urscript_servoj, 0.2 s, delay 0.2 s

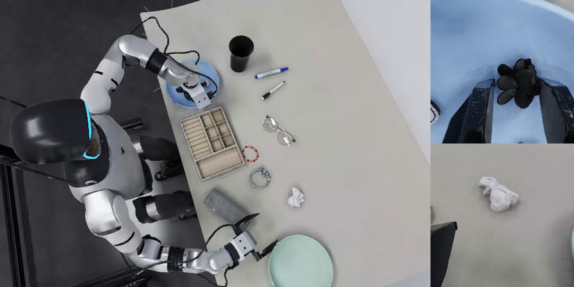R joints -9 -35 -16 16 19 6 39, 373 -282 88, 94 29 -21, 32 -94 13, 83. L joints -68 67 -78 -6 -20 57 -61, 270 210 18, 0 1 -100, -95 -30 0, 26. Camera 241 -213 913, 7 25 -97, 97 -26 0
servoj([-0.1518, -0.6177, -0.2783, 0.2753, 0.3247, 0.1112, 0.6741]) # right
rq_move(0) # right
servoj([-1.1822, 1.1609, -1.3683, -0.1107, -0.3430, 0.9980, -1.0570]) # left
rq_move(174) # left

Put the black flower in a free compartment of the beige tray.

servoj([-1.1810, 1.1607, -1.3651, -0.1145, -0.3502, 1.0032, -1.0552]) # left
rq_move(208) # left
